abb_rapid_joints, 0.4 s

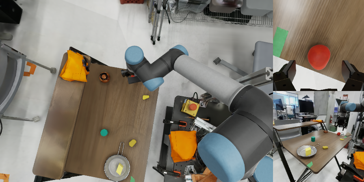R joints -220 -51 89 -128 -90 -155, 604 -332 76, 0 0 -100, 91 42 0, 66. Camera 537 -76 1025, 4 -17 -98, -98 -21 0
MoveAbsJ [-220.1,-51.3,89.3,-128.2,-89.9,-154.9], vmax, fine, tool0;
g_MoveTo 65.9;

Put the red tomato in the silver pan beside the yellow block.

MoveAbsJ [-219.8,-49.4,89.8,-130.3,-90.3,-152.2], vmax, fine, tool0;
g_MoveTo 66.1;
